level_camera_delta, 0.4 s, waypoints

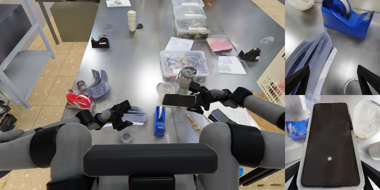R 253 653 515, -56 77 31, 33 -14 93, 83. L -57 728 468, 68 64 37, 39 11 -92, 70. Camera 851, 2 76 65, 100 -2 0

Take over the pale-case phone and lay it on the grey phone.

R650574478501540520458 L486531456502481477501
